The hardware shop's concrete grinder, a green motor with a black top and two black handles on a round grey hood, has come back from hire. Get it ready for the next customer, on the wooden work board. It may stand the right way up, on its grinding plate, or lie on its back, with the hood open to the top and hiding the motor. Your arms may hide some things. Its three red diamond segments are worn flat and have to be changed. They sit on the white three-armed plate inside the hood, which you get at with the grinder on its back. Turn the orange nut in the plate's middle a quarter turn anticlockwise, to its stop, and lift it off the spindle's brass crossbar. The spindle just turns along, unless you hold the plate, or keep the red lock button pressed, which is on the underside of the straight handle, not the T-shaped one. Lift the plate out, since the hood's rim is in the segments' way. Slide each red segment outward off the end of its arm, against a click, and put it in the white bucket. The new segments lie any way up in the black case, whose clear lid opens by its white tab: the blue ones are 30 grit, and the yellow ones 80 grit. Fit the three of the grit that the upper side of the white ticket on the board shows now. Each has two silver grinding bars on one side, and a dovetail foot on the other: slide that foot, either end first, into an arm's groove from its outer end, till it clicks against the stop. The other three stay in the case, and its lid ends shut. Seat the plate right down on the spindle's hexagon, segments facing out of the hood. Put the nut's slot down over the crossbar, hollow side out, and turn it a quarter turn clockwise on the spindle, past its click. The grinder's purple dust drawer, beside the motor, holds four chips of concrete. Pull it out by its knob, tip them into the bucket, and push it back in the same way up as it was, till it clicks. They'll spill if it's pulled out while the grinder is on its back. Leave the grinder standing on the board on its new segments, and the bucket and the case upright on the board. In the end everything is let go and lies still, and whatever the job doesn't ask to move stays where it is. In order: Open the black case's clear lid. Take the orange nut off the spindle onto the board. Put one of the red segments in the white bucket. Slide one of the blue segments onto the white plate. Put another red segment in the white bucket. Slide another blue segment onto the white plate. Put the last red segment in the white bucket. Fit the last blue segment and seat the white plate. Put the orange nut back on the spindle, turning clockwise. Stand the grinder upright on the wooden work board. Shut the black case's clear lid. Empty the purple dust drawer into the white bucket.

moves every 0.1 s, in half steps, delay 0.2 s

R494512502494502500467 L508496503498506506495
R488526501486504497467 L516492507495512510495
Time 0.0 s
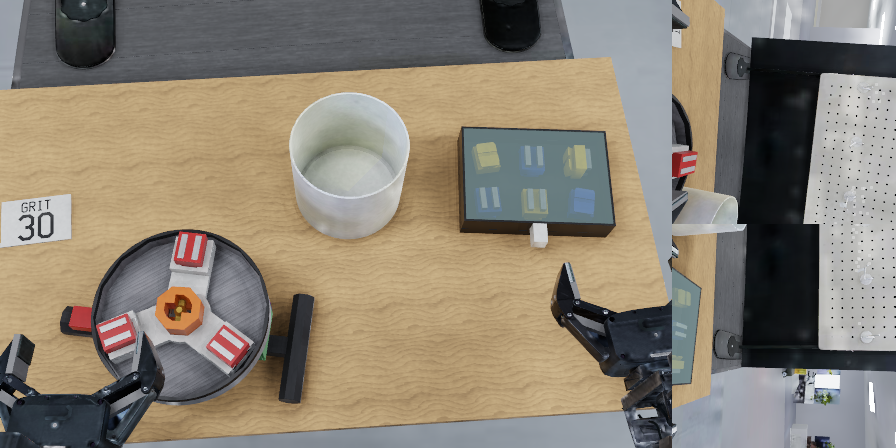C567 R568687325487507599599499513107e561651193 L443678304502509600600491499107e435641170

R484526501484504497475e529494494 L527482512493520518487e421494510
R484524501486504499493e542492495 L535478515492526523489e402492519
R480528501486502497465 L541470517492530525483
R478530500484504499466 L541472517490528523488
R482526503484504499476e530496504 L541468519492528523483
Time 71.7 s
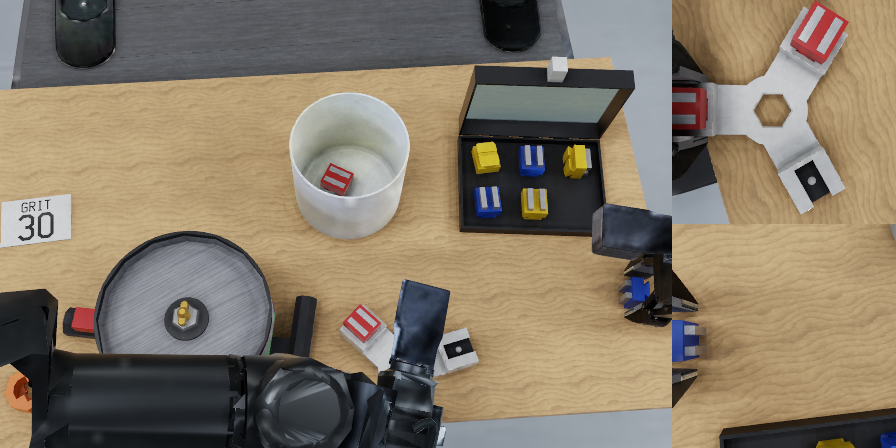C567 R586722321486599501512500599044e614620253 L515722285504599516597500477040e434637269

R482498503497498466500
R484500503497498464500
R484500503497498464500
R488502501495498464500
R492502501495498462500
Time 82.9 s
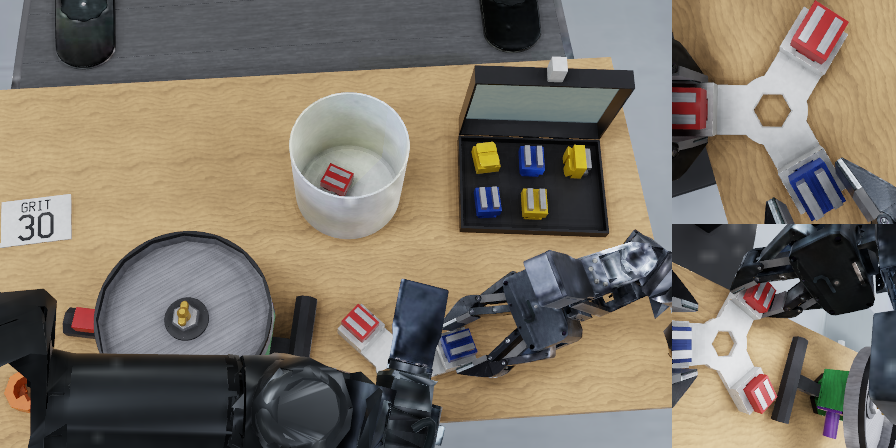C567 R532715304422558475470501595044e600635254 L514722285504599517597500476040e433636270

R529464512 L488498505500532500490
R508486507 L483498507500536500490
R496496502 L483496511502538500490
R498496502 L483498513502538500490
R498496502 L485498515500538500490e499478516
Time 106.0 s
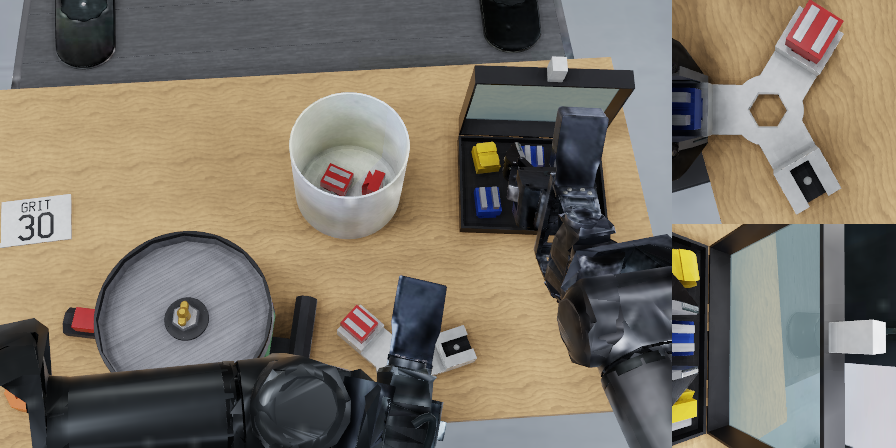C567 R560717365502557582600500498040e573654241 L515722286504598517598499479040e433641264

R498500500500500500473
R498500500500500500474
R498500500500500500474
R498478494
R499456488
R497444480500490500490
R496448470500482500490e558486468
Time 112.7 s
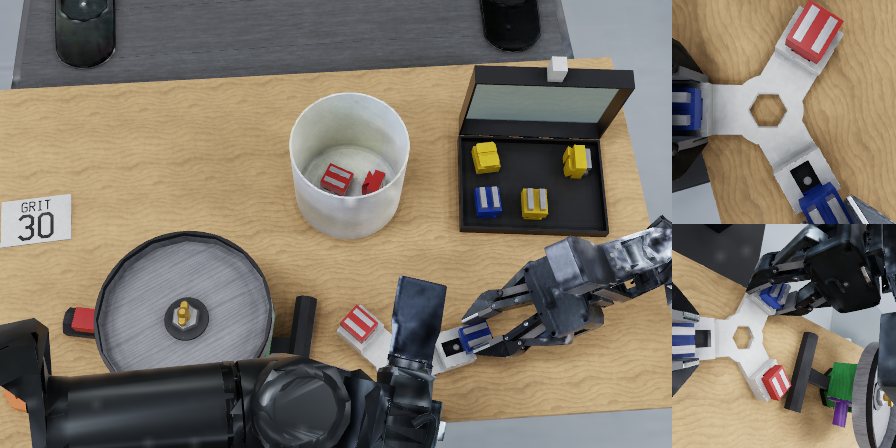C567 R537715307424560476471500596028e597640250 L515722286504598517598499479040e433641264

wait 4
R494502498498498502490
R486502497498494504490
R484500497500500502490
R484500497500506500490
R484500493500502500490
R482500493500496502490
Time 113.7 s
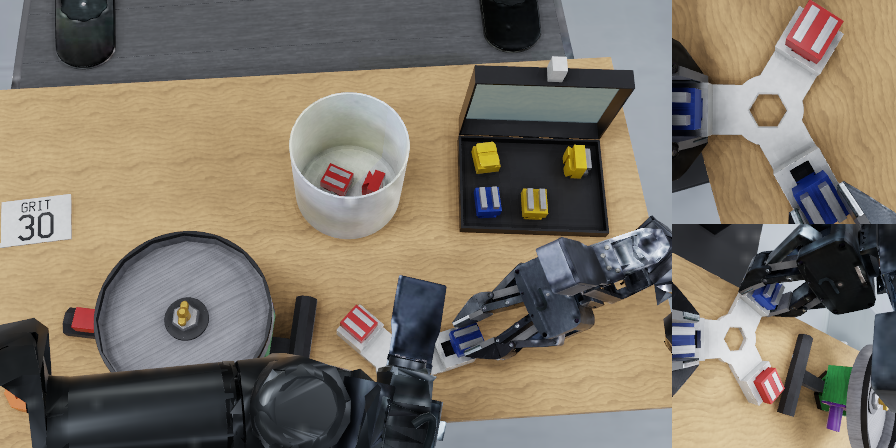C567 R535715306423559475470501595028e595641250 L515722286504598517598499480040e433641264

R490502495
R492502497
R488500497500504500490
R486500497
R490500495
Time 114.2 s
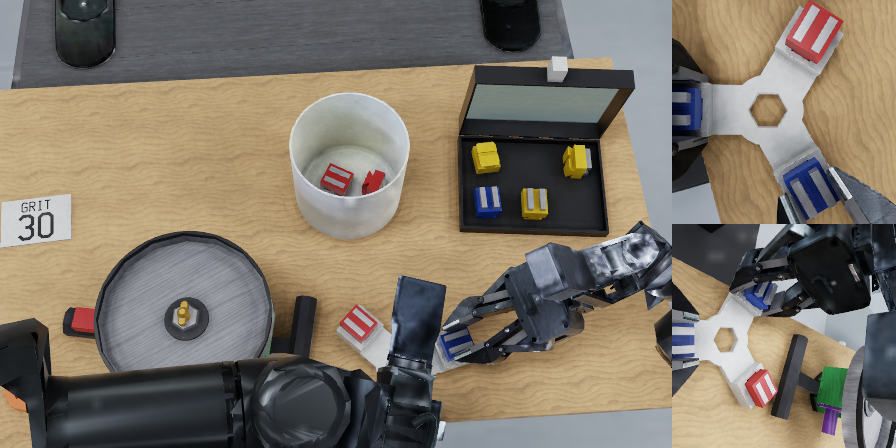C567 R532715305423558475470501595028e595641250 L515722286504598517598500480040e433641264

R494500498500498502490
R494500498
R494500498
R494500496
R494500496
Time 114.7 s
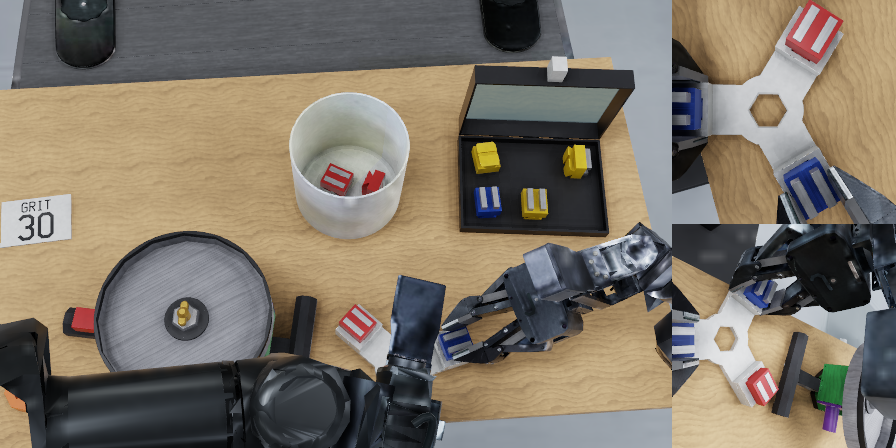C567 R532715305423559476471500596028e596641249 L515722286504599517598500480040e433641264

R494500498
R494500498
R494500496
R494500496
R494500498
R494500498
R494500496
R494500496
R494500498
R494500498500498500518 L502498498
R494500496500498500518 L502494498
R494500498500500500515 L502496498
L504496498
R524480504500500502500 L498496500500512500490
R548458508 L494496502500522500490
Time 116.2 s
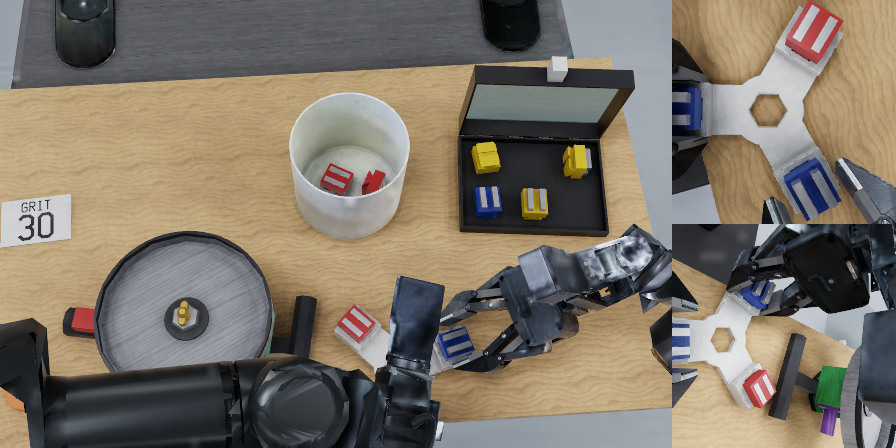C567 R530715305423559475470500595044e596641249 L514722286504599517598500480040e433641265

R559448514502500502500 L490496505500526500490
R533470508 L487496507500530500490
R512490503 L485496511500536498490
L485496513502538498490
L483496517502538500490
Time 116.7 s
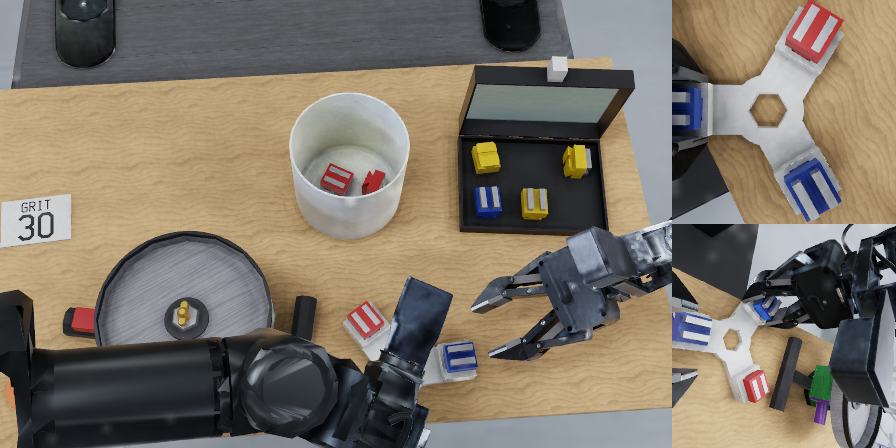C567 R539708306422558475470500595044e601637248 L512722286507599515591499458040e431637269

L483496519502538500490
L484496521502536500490
L486496521502536502490
L486496521504538502490
L488496521504538500490
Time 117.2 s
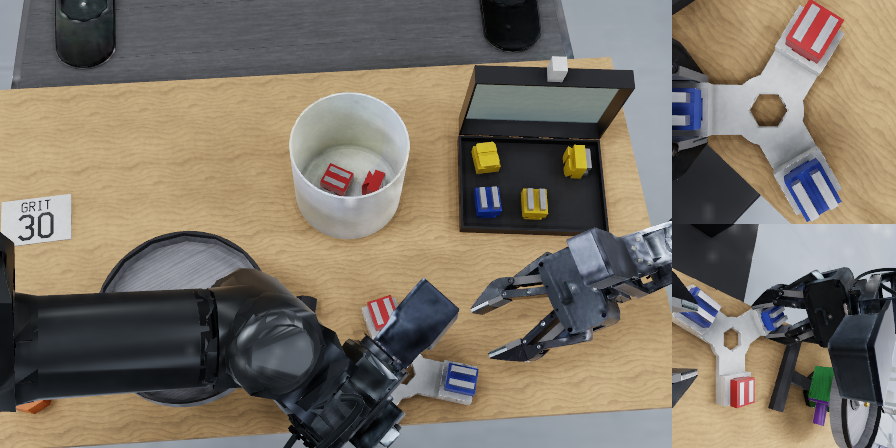C567 R539707306422557475470500595044e601637248 L507722289513599511571499430040e430629276

L490496521502538500490
L492496523502538500490
L492496525502538500490e509478515
L494496526504538500490e509480513
L498496522502538500490
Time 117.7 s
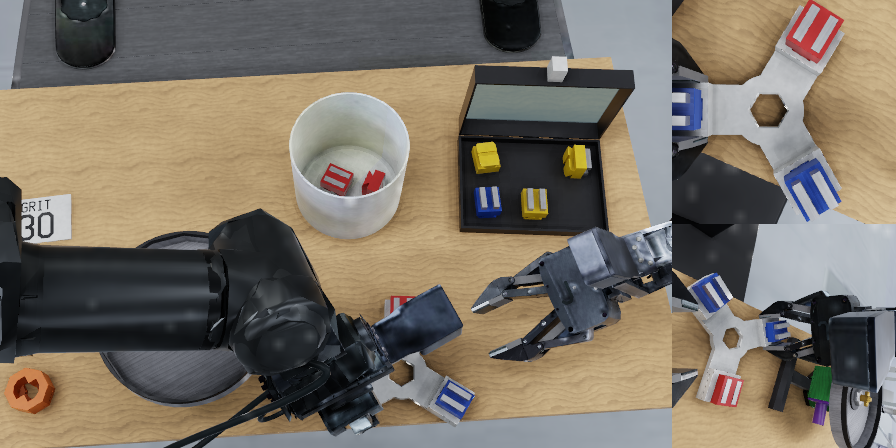C567 R539707306422557475470500595044e601637248 L504722293516599506543499410040e433621282

L498496522502540500490
L498496524502540500490
L502496522502538500490
L504496522502538500490e507484509
L507496521502540498490e506490504
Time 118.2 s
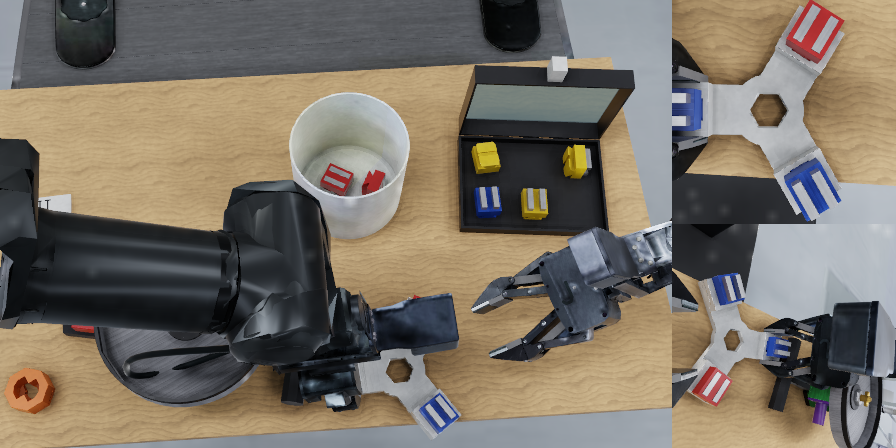C567 R539707306422557475470500595044e601637248 L502722298517599501510499400040e435614286

L509496517500538498490
L509496517500538500490
L510496521502538500490
L512498521502538498490e508498501
L512498521500538498490e504506498
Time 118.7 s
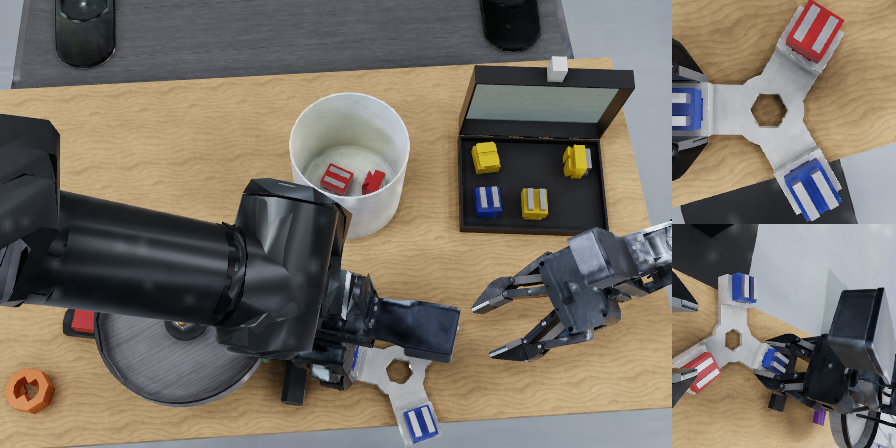C567 R539707306422557475470500595044e601637248 L503722303516599495475499403040e438610288

L517500511498534498490
L517500513500530498490
L515500509502524500490
L513500509502524500490e501518492
L513500509500526500490e499526490
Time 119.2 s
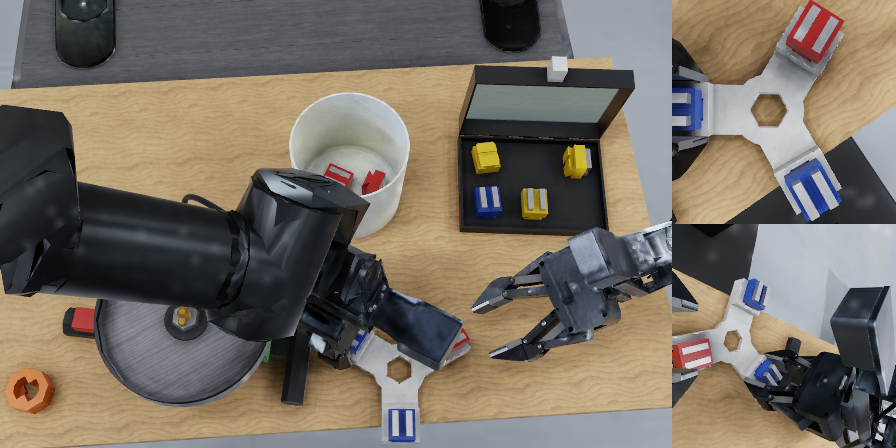C567 R539707306422557475470500595044e601637248 L505722308514598490447499415040e441609288

L516502505498522498490
L514500501500514498490
L510500497
L508500495
L508500495
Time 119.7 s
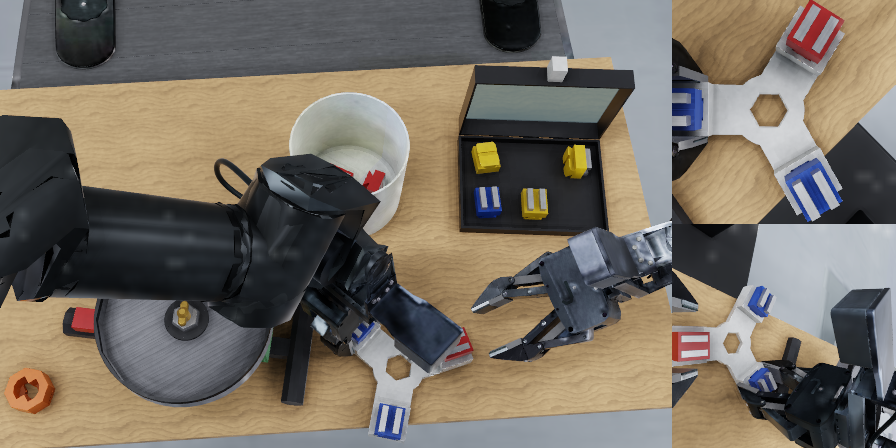C567 R539707306422557475470500595044e601637248 L506722311512599489433500425040e442611287

L508500495
L508500495
L508500495
L508500495
L506500494
L506500494
L508500495
L509500493
L506500494
R476518498 L506500494
R450536496500496500500 L508500495
R454532495 L509500493
R476522500 L506500494
R490524501 L506500494
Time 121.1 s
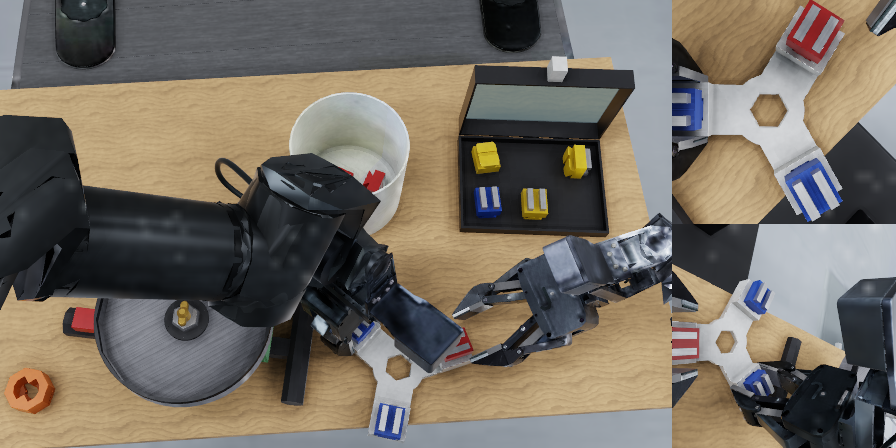C567 R533711305422557474468500595044e598640249 L506722311512599489433500426040e442611287

R492520497 L508500495
R494512498 L509500493
R500506502 L506500494
L506500494
R500502502500500500460 L508500495
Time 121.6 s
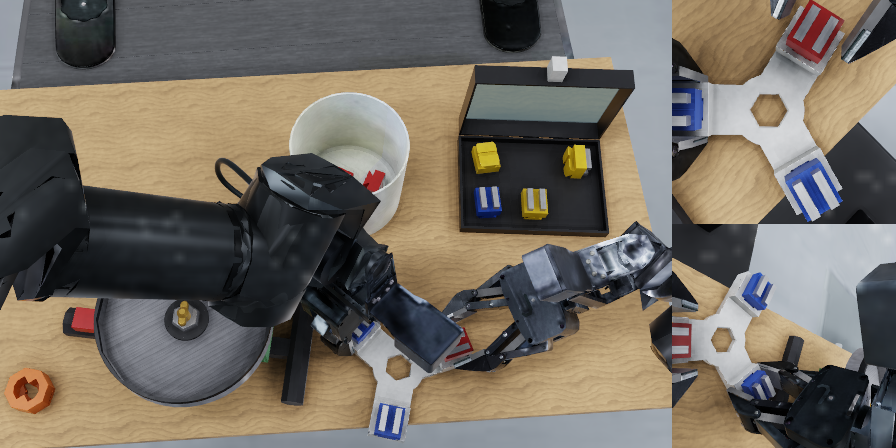C567 R531715305422557474468500595044e594642250 L506722311512599489433500426040e442611287

R500502500500500500460 L509500493
R500502500498500500469 L506500494
R500502500498502498474 L506500494
R500504500500502498474 L508500495
R500502500500500500474 L509500493
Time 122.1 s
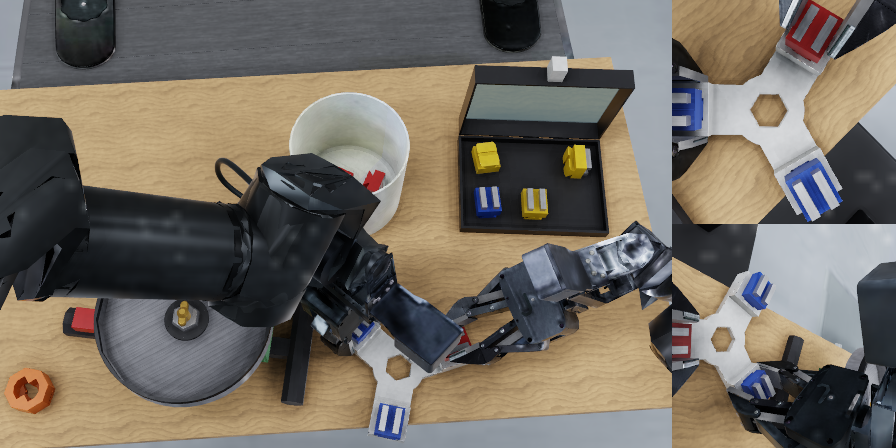C567 R531715305422557474468500595028e594642250 L506722311512599489433500426040e442611287

R502504500 L506500494
R504506502 L506500494
R506506502500498500490 L509500493
R508506503500496498490 L509500493
R512506505500504498490 L506500494
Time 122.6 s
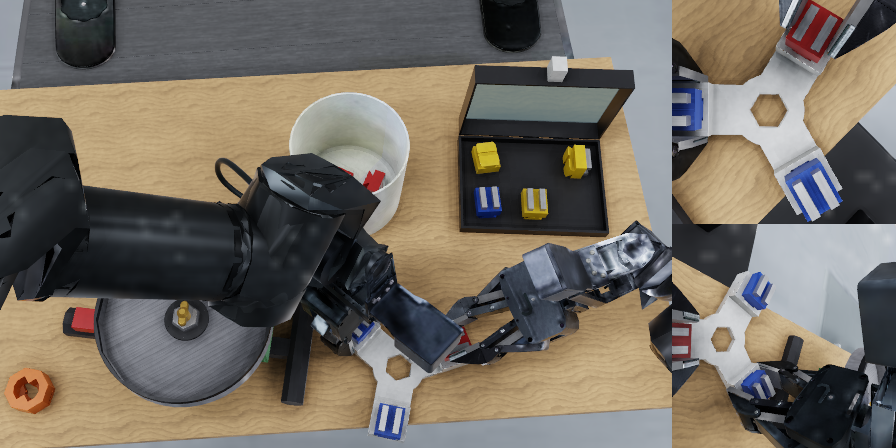C567 R531715305422556473467499594028e594642250 L506722311512599489433500426040e442611287

R516506505498512498490 L506500494
R520506505498504498490 L507500492
R522506506500494496490 L507500492
R525506510500498496490 L505500492
R529506512498508496490 L503500492
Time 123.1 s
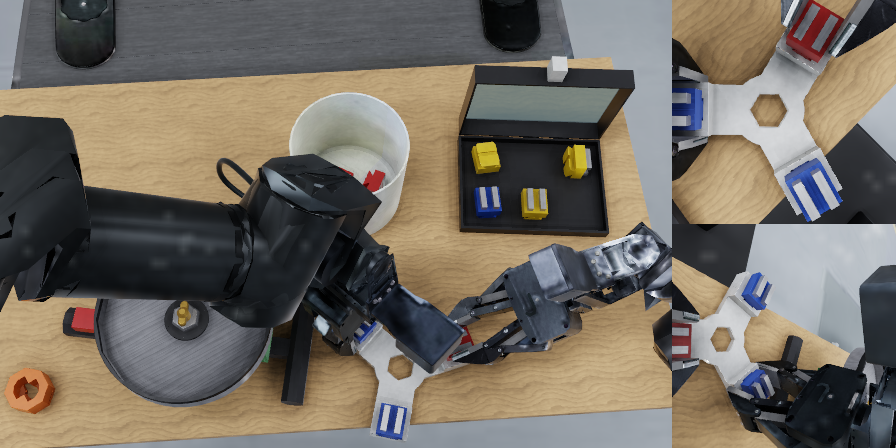C567 R531715305421556473467499594028e594642251 L507722311513599489433501426040e442611287

R535506513498506496490 L501500492
R541506515500504494490 L501502490
R537508515498504494490 L499502492
R519502509 L503500492
R514502507 L503500492
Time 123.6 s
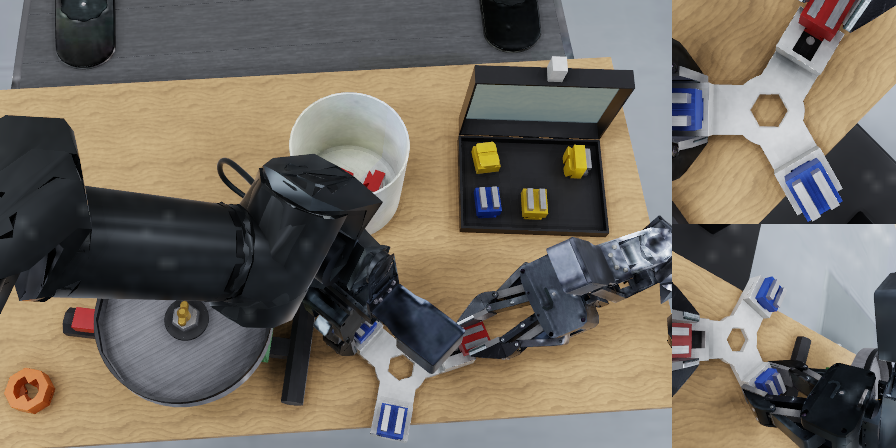C567 R537715307422556474468499595028e594641252 L507722311512599489433500426040e442611287

R516502507 L503500492
R516502507 L502500494
R516500507 L502500494
R510500507 L502500494
R506500504 L502500494
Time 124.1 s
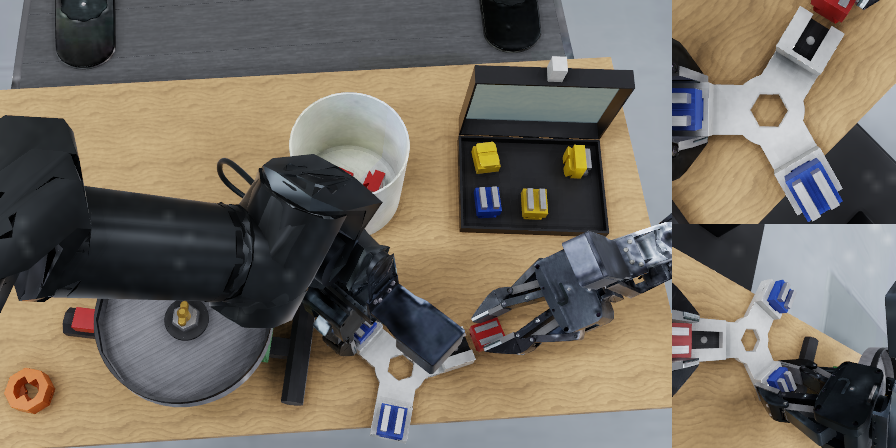C567 R540715308422557474468500595028e593640254 L507722311512599489433500426040e442611287

L502500494
L502500494
L502500494
L502500496
hold
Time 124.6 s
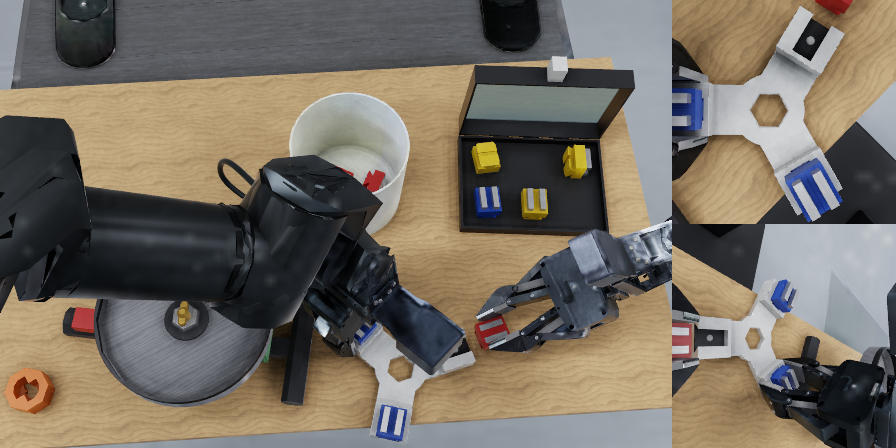C567 R542715308422557474468500595028e594640254 L507722310512599489433500426040e442611287

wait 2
R502482502
R506464502
R506434506502502496490
R501414508501504492490
R487404517503508484490
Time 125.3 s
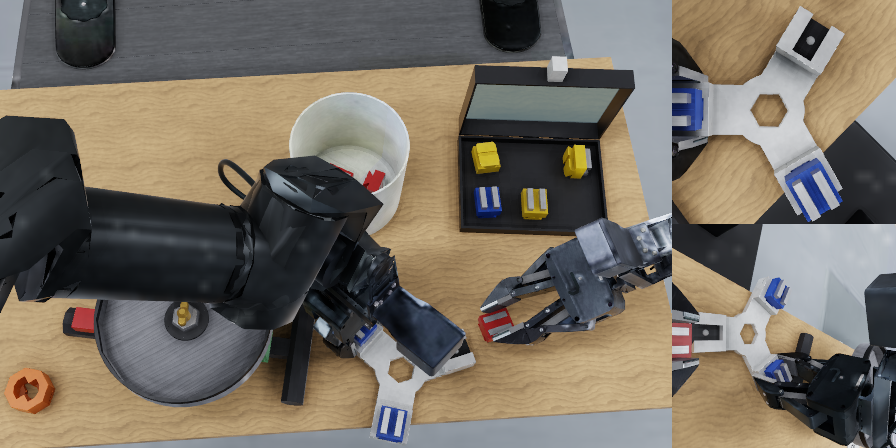C567 R542710310422557475469501595028e597638253 L507722310512599489433500426040e442611287

R474408524504514478490
R464412529504514478490
R461418533504514478490
R457436543506514478490
R454452549506514478490
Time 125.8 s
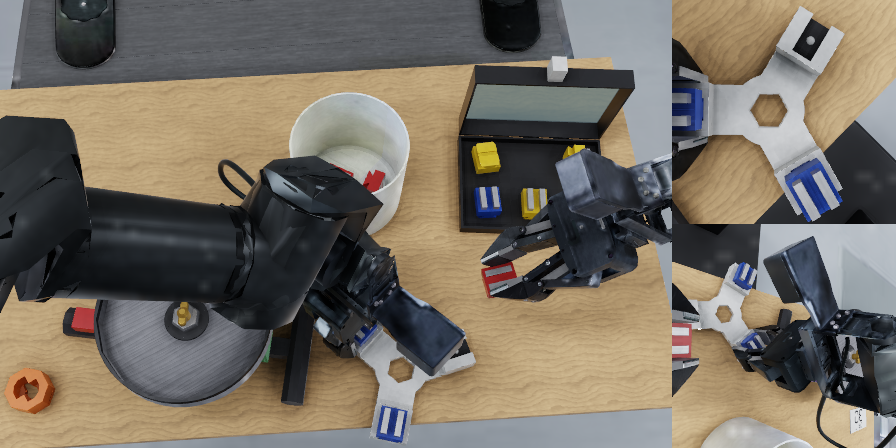C567 R538689316430570484482505598028e609628250 L507722310512599489433500426040e442611287

R459470535503508486490
R457480539503506488490
R456492547501512482490
R452490547503510486490e446516548
R452494547503510486490e442512550
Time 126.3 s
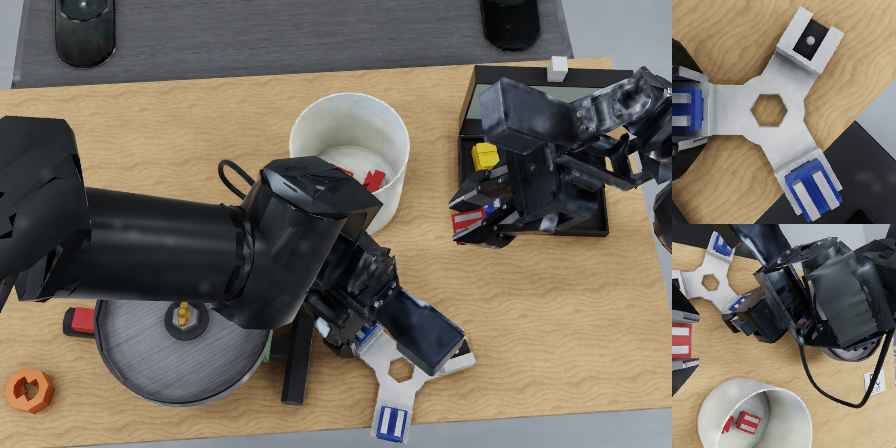C567 R529681327442581493495505600028e604628259 L507722310512599489433500426040e442611287

R452500551501512484490
R452498551501510484490
R454500553501512484490
R454502553501512482490
R456502547503510484490
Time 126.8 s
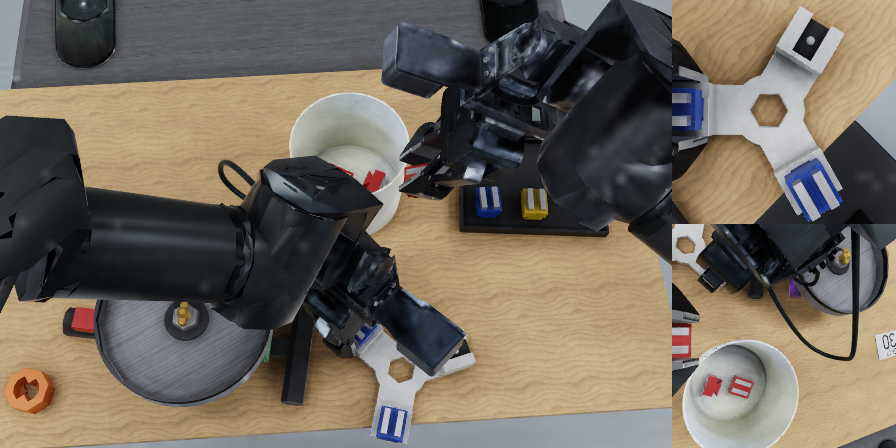C567 R517680340453588499506504600028e589630273 L507722310512599489433500426040e442611287

R474500530503506490490
R482506523501506492490
R484510525501508492490
R480508525501506492490
R486506521501504492490
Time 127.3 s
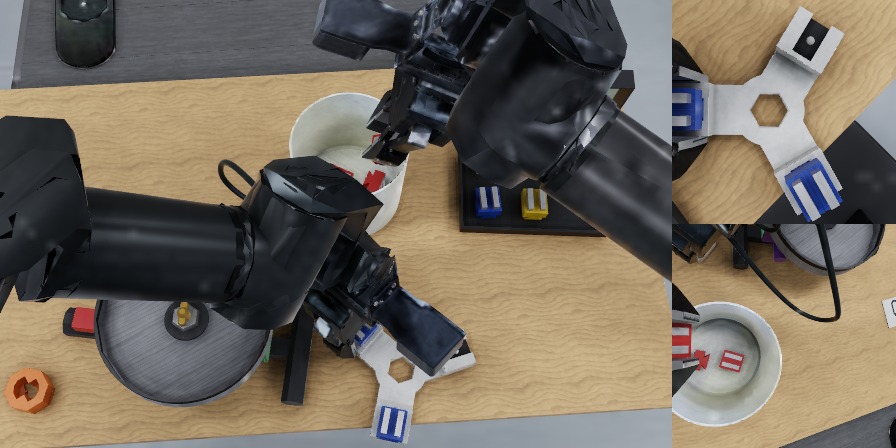C567 R509681349462592503514502599028e576627282 L507722310512599489433500426040e442611287

R489504517502504494490
R491504513502504494490
R493504512500504494490
R493504512
R493504514500502496490
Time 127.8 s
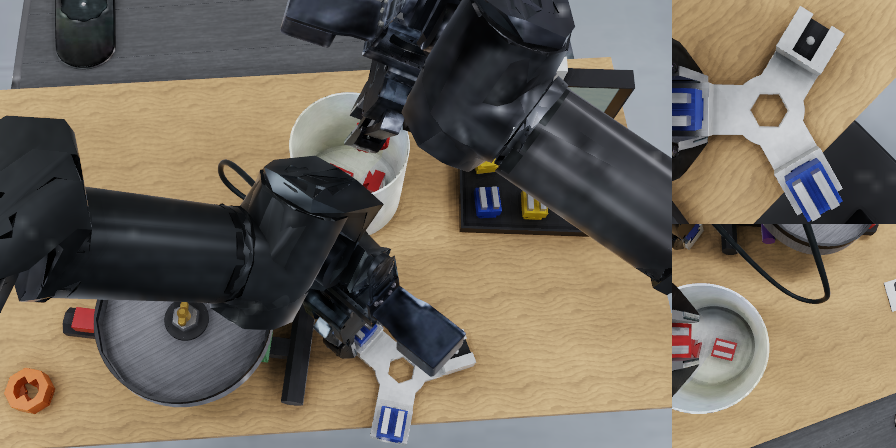C567 R505682353467594505518501598028e569626285 L507722310512599489433500426040e442611287

R493504512
R496502506
hold
hold
hold
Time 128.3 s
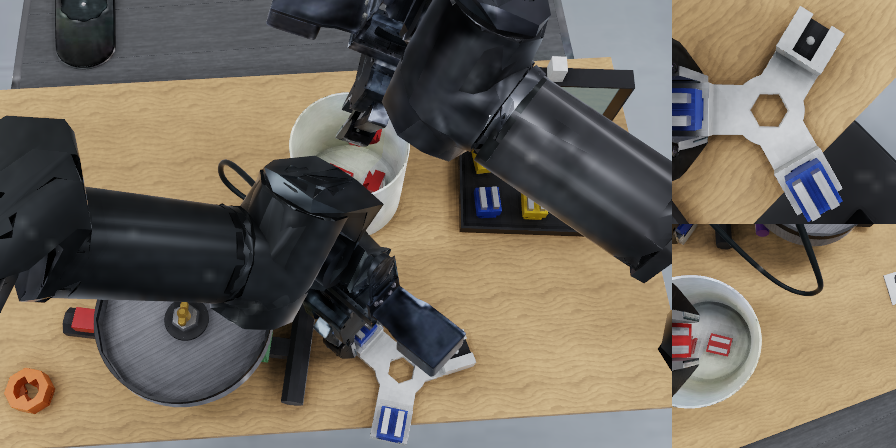C567 R503683355469595505519501598028e565625287 L507722310512599489433500426040e442611287

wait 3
R500514500
R500530502
R496554498
R492568497
R494554496
R490554495
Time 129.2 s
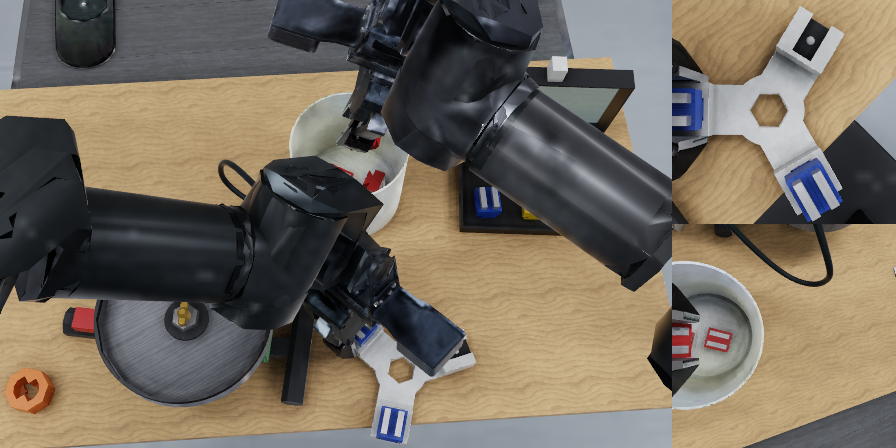C567 R503690356469595507519499598028e563626286 L507722310512599489433500426040e442611287

R486562501
R486550495
R490540497
R484542501
R486540499
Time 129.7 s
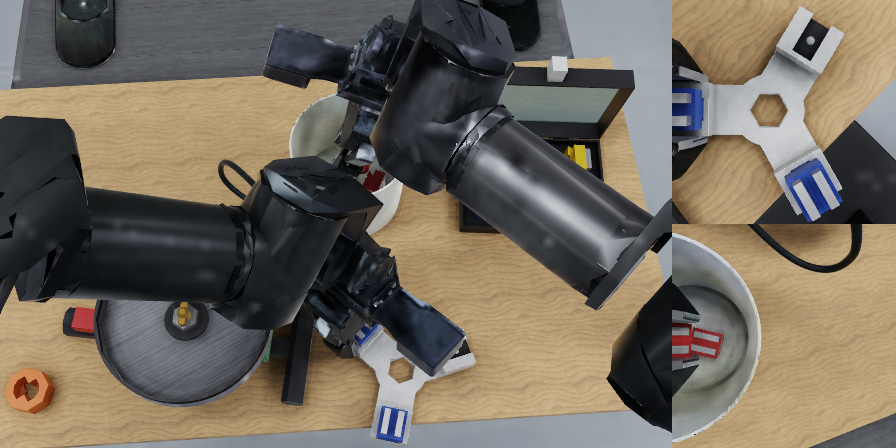C567 R501703356469595506519500598028e557629284 L507722310512599489433500426040e442611287

R490530497
R496516498e494492506
R496504498e502492506
R504498504502502498514
R502498502500502498514
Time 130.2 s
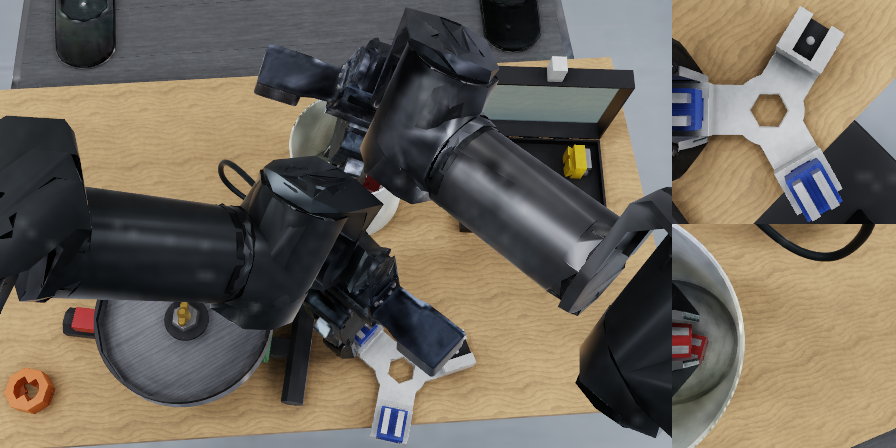C567 R498711356469595505519501598028e552629284 L507722310512599489433500426040e442611287

R498498500500500500511
R496498500
hold
hold
hold
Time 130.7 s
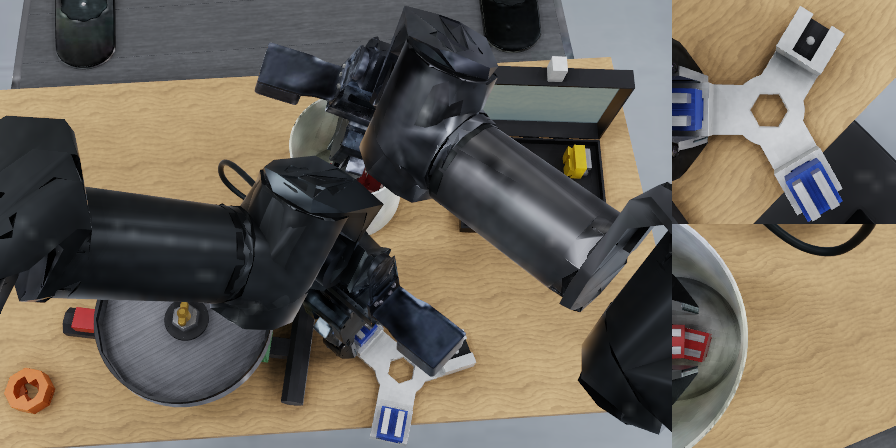C567 R499710356470595506520500598039e553629285 L507722310512599489433500426040e442611287

R504478498
R510458497
R520428497
R524404498
R522402502504502502500
R520416499506506504500
R529454494510518507500
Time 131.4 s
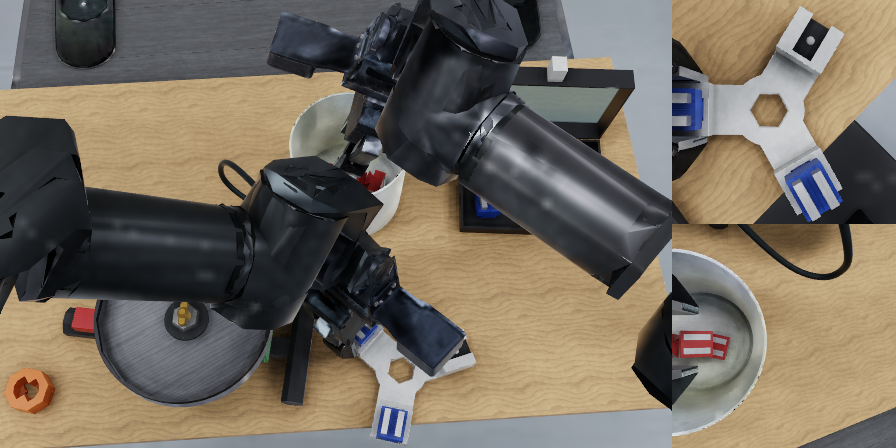C567 R503695355470595506521501598039e562628285 L507722310512599489433500426040e442611287

R535484493513528509500
R537506483511532511500
R537506483511532513500
R539508483511532513500
R539510485511532513500
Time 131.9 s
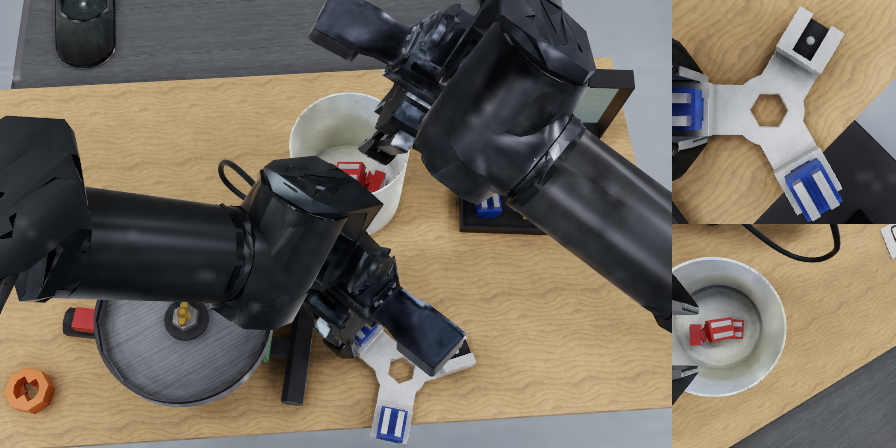C567 R511687354467592522541493591039e572633278 L507722310512599489433500426040e442611287

R537514485511532513500
R535516483511532513500
R533520482511534513500
R533522484511534513500
R531526484511532513500
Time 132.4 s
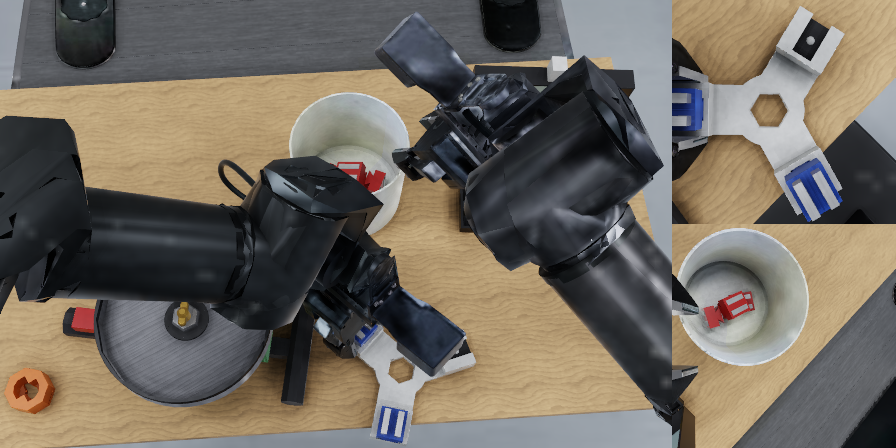C567 R522689352468584543566488574039e573645262 L507722310512599489433500426040e442611287

R533528484511532513500
R533530484511534513500
R533530484511534513500
R531530484511534513500e477516432
R533532484511534511500e485512437
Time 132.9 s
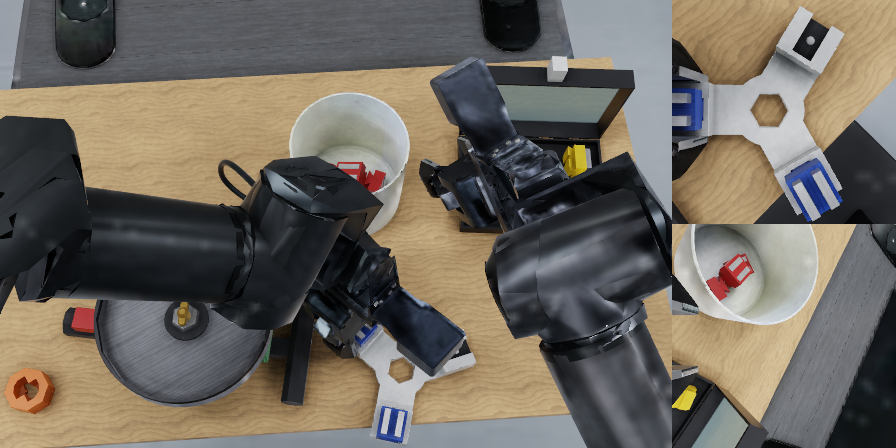C567 R530695350475575562586488549039e565655242 L507722310512599489433500426040e442611287

R537530487511532511500
R531530484511532513500
R531534484509530511500
R525532484507526509500e497500464
R521526488505520508500e514500475
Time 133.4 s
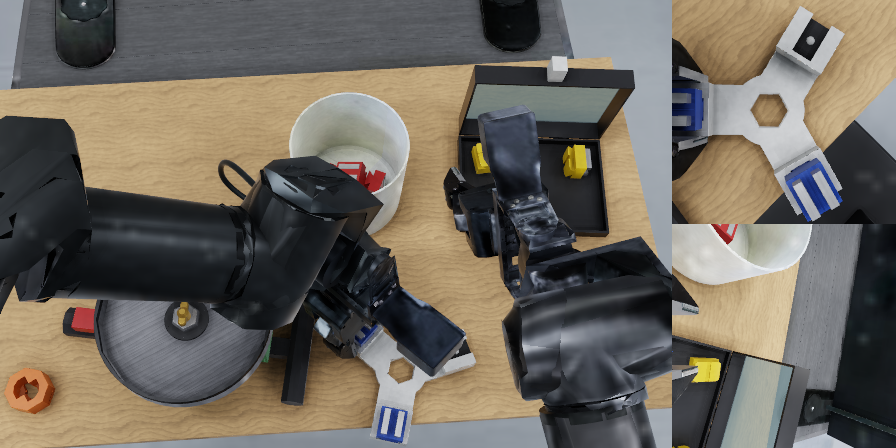C567 R538700349489564576598492521039e558658228 L507722310512599489433500426040e442611287

R515518491502510502500
R511514493502508502500
R508512495504510504500e517498491
R513516493502512504500e525498492
R515516493502510502500
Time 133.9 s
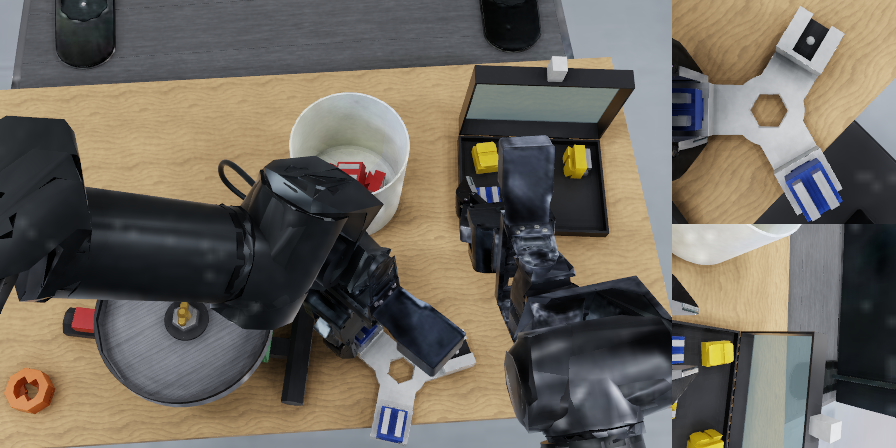C567 R542704347497559580600497506039e557658222 L507722310512599489433500426040e442611287

R510514495504510504500
R509516493502510504500e517498493
R504510494e522498498
R502506496
hold
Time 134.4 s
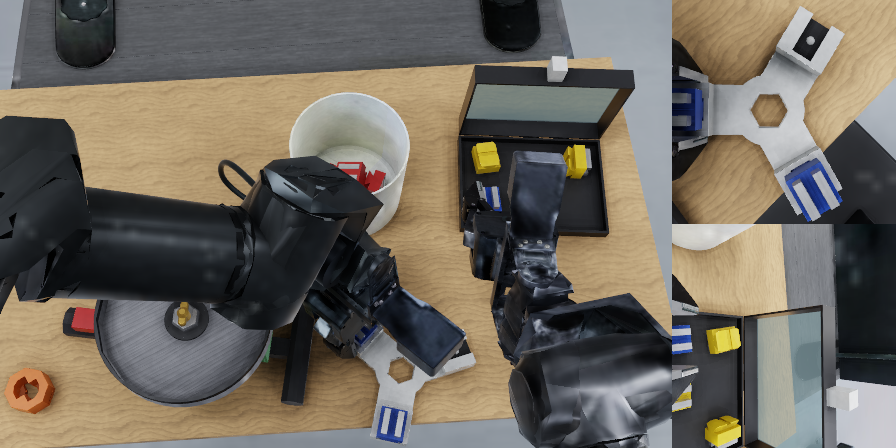C567 R545706346503557582600500496039e560657221 L507722310512599489433500426040e442611287

hold
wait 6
R499528512500490500500
R498554526500480500500
R505544520500486498500
R505524516e538494529
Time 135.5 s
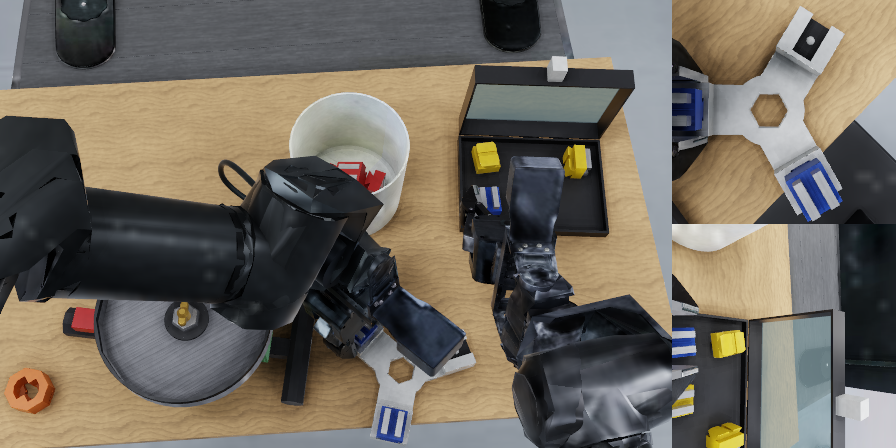C567 R544711347498557582600501502039e563657222 L507722310512599489433500426040e442611287

R499518516e536494529
R501512512
R497504508
R500500506
R500498506e513496509
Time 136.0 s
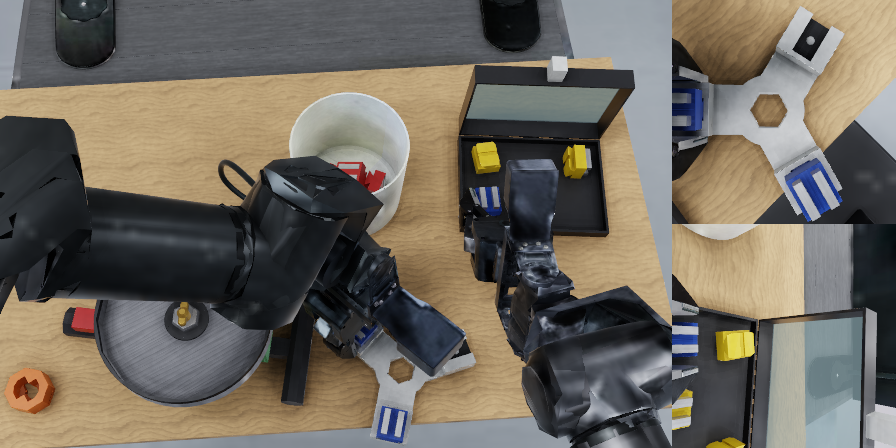C567 R545717350495557582600500506039e569656228 L507722310512599489433500426040e442611287

R498496504500500500461e514496507
R500496504500500498461
R498496504502500500473
R498496504502500500474
R498498502500500500474
